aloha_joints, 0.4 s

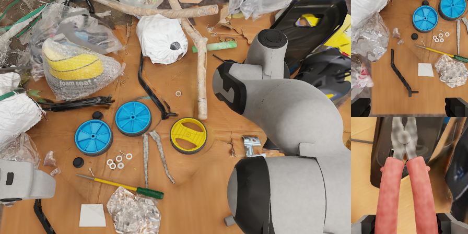R joints -4 37 -6 -102 3 141 65, 659 -359 115, 4 -4 -100, -52 -86 1, 60. L joints -1 -38 0 -158 1 120 44, 333 244 325, 0 1 -100, -1 -100 -1, 78. Camera 200 -88 973, 41 -3 -91, -7 -100 0
[-0.018, -0.658, 0.000, -2.758, 0.011, 2.097, 0.769, 1.00, -0.063, 0.653, -0.106, -1.776, 0.054, 2.467, 1.140, 0.77]

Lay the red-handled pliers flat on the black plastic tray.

[-0.018, -0.658, 0.000, -2.758, 0.011, 2.097, 0.769, 1.00, -0.098, 0.838, -0.104, -1.462, 0.064, 2.340, 1.143, 0.25]
